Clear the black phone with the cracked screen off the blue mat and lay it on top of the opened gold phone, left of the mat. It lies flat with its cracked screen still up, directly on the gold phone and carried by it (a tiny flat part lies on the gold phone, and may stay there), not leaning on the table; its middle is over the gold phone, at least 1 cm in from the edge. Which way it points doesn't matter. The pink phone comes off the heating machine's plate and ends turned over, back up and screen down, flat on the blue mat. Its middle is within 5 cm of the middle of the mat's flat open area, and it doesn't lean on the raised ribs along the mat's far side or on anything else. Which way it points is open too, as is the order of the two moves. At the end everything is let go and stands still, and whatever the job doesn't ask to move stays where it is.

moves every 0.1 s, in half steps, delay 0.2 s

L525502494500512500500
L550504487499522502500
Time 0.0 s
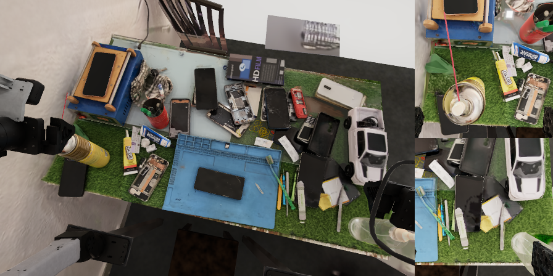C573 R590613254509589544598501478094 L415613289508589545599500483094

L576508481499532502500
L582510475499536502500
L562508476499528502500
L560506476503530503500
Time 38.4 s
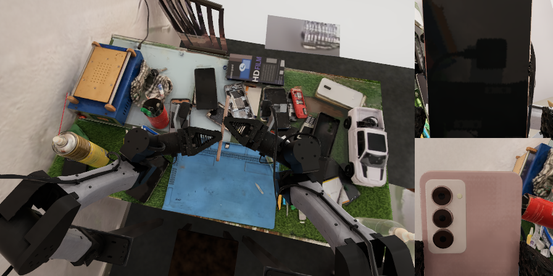C573 R509630299412494547509595530074 L507633289598490514495405468091

R528526441520472458490 L428448485505502497500
R517540438518470456490 L440448482503504497500
R504552437515468455490 L465472484498506500500
R500556436513468455490 L482498488493506504500
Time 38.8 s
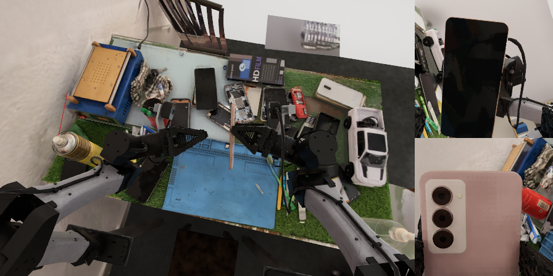C573 R515631294408504538521588542074 L497628289598488517494406465091

R493560434513468455490 L494516491489506507500
R488562429511466456490 L495518495489504507500
R483562426511466456490 L493516498491502504500
R481562424511466454490 L493512498491502504500
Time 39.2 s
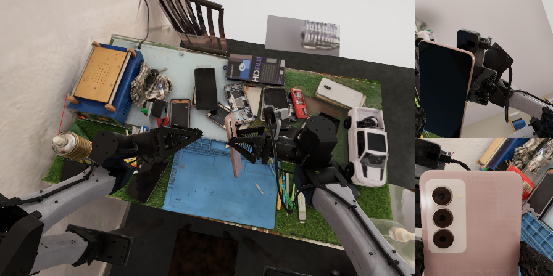C573 R515637289406521528534576555074 L494624288598486515492407463091

R479566425508466452490 L493510498493500504500
R481570424506466453490 L496504499
R483574426505468453490
R485578427504470451490
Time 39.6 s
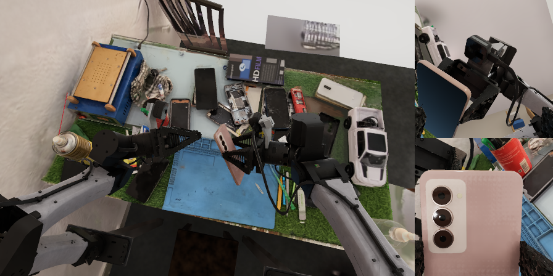C573 R511643283410540518541558571074 L493626287598489514494406467091

R488580429502470452490
R489576433502470452490
R491574434504470451490
R491574434504470451490
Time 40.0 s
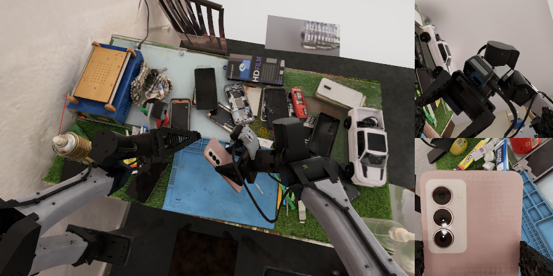C573 R507651276419558512541541581074 L493626287598489514494405468091

R496576435502470450490
R498576436502472450490
R504578441504472450490
R506580445503472448490
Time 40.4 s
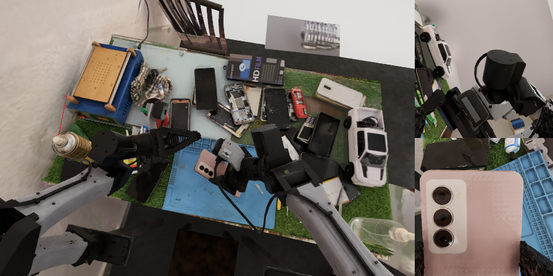C573 R504657271430571509537526589074 L493626287598489514494405468091

R512584449503474448490
R519588454503474446490
R525586461504474445490
R528580464503476448490
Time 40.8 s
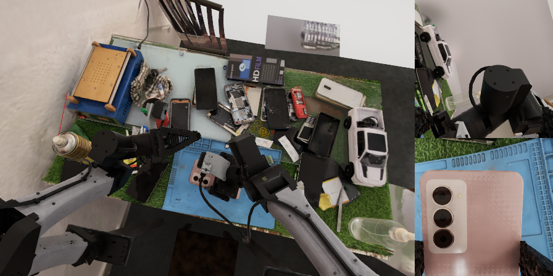C573 R500667267447585508528508596074 L493626287598489514494405468091

R529564468500482459490
R530554472494488470490
R528548474493492479490
R526550473490494484490
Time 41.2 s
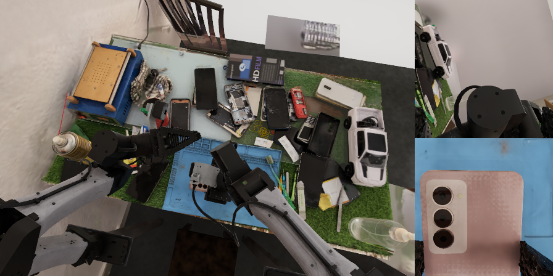C573 R501674265460591510521498598074 L493626287598489514494405468091

R524552471488496486490
R525550467486496487490
R527552462486496485490
R528556458484496486490
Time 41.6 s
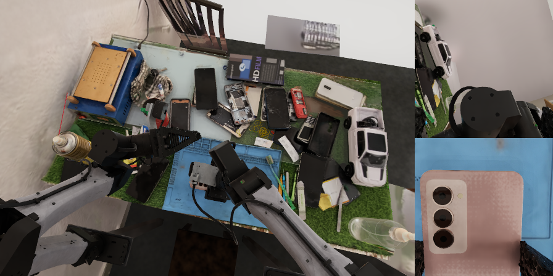C573 R500676267462592512519495598074 L493626287598489514494405468091

R530558457484496486490
R528558458484496486490
R528552458484496486490
R526546458484496486490
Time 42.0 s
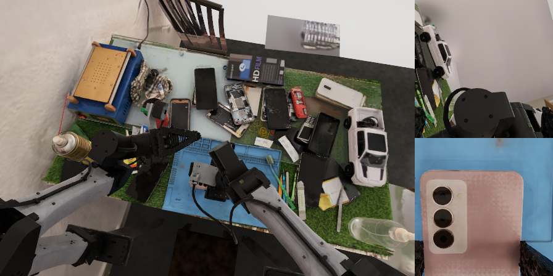C573 R501679267462592512519495598074 L493626287598489514494405468091

R528542458484496486490
R528540456484498486490
R528540456484496486490
R530540455484496486490
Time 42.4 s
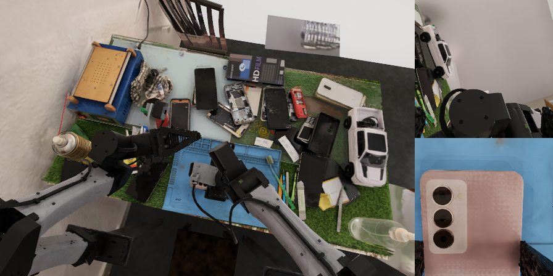C573 R500680268462592512519495598074 L493626287598489514494405468091

R525536461484498487490
R519524468487498491490
R513512478490498494490
R509504485495498495490
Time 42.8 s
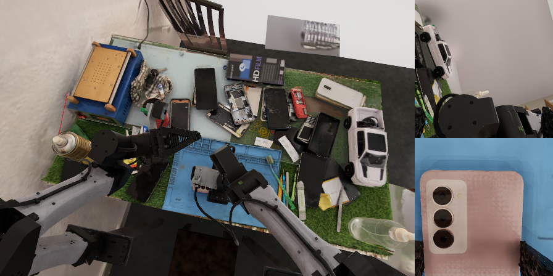C573 R503683265465593509518498598074 L493626287598489514494405468091

R506502490
R503500495
hold
hold
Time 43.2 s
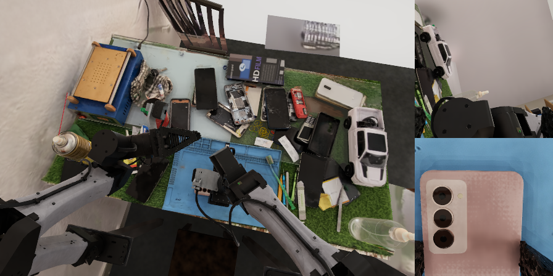C573 R504685263467594506517499599074 L493626287598489514494405468091

hold
R500498500498502500521
R500500500498502500521
R500498500500502500516
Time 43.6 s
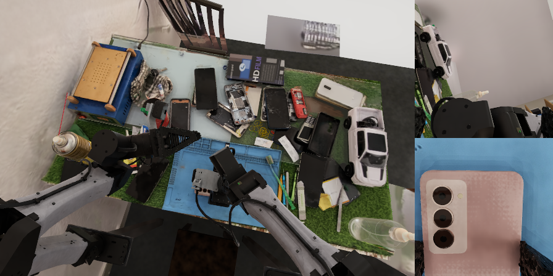C573 R504685263468594506517500599078 L493626287598489514494405468091

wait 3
R499478502
R499458502
R507432502
R512406505
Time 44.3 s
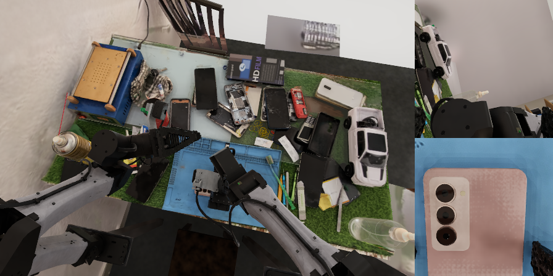C573 R505685261469595504517501599093 L493626287598489514494406468091

R524390506505500505500
R533388502505500505500
R541404500
R540418494
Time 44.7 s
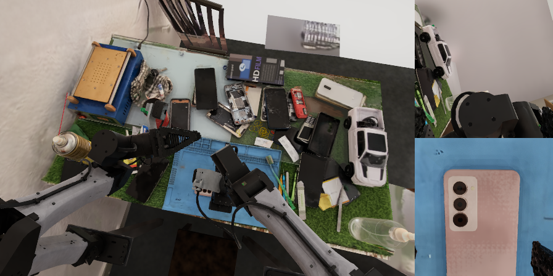C573 R506673262468595505518501598093 L493626287598489514494406468091

R523442494
R512458497
R502470500503496503500
R501472504503496505500
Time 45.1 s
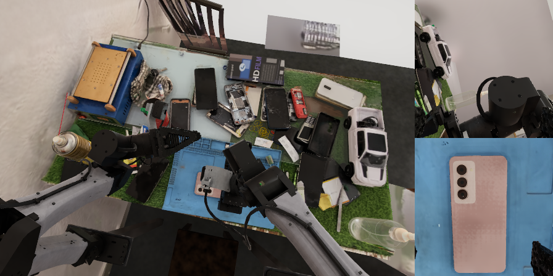C573 R511666260470595504519502598093 L493626287598489514494406468091

R498472507506498507500
R496470509508498506500
R496474509506498507500
R496480507506498507500
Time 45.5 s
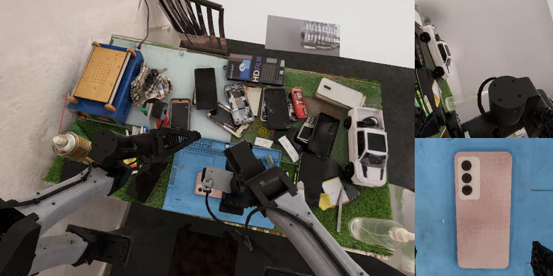C573 R512665260470595503518502598093 L493626287598489514494406468091

R499490502
hold
hold
R500504498
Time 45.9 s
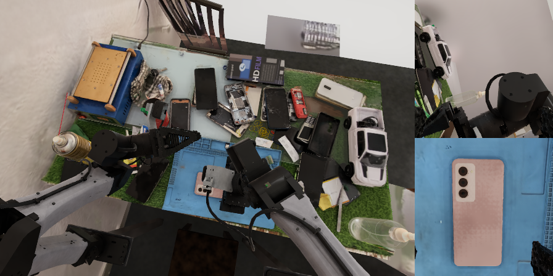C573 R511662261467594506517499599093 L493626287598489514494406468091

R500506500
R500504500
R500504500
R500506500
R502506500
R501506498
R501506498
R501506498
R501506498
R501506498
R501504498
hold
